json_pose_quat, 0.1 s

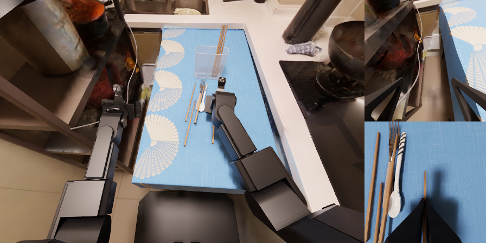R 588 -120 14, 45 -7 -89, -16 -99 0, 4. L 609 272 26, 85 9 -52, 1 -99 -14, 99. Base. Camera 218 26 540, 50 0 -86, 0 -100 0
{"right": {"position": [0.588, -0.120, 0.014], "rotation": [0.018, 0.969, -0.077, 0.233], "gripper": 0.004}, "left": {"position": [0.609, 0.272, 0.026], "rotation": [0.065, -0.872, 0.029, -0.485], "gripper": 0.099}, "base": [0.000, 0.000, 0.000]}

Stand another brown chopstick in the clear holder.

{"right": {"position": [0.581, -0.117, 0.022], "rotation": [0.020, 0.974, -0.072, 0.214], "gripper": 0.000}, "left": {"rotation": [0.065, -0.872, 0.028, -0.484]}, "base": [0.000, 0.000, 0.001]}
